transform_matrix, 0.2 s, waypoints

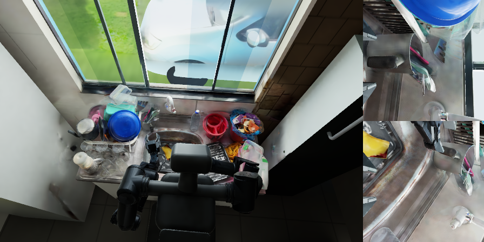R 352 54 200, 79 32 -52, 53 -77 34, 34. L 423 247 192, 96 25 -16, 25 -97 0, 58. Camera -182 21 1385, 53 2 -85, 7 -100 1
right matrix: 0.297 0.535 0.791 0.352 0.551 -0.773 0.316 0.054 0.780 0.342 -0.524 0.200; gripper: 0.034
left matrix: 0.160 0.249 0.955 0.423 0.040 -0.969 0.245 0.247 0.986 -0.001 -0.165 0.192; gripper: 0.058

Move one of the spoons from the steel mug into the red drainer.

right matrix: 0.163 0.583 0.796 0.372 0.639 -0.677 0.365 0.051 0.752 0.449 -0.483 0.221; gripper: 0.030
left matrix: 0.150 0.305 0.940 0.434 0.053 -0.952 0.301 0.248 0.987 0.005 -0.159 0.177; gripper: 0.050
